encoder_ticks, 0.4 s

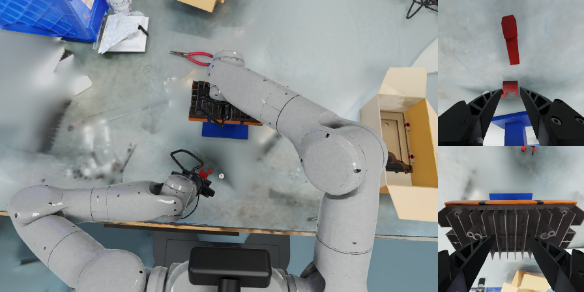R joints 35 -92 -50 -72 18 -30 49, 525 13 209, 25 -1 -97, 3 100 -1, 60. L joints 31 -31 4 -136 68 -24 -66, 305 95 38, 39 -17 -90, 39 92 0, 44. Camera 99 18 1038, 31 2 -95, 5 -100 0
2441,1000,1481,1226,2257,1703,2608,60,2401,1692,2098,497,2818,1775,1296,44

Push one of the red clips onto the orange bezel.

2473,1009,1493,1214,2277,1691,2627,60,2416,1663,2112,544,2848,1783,1319,44
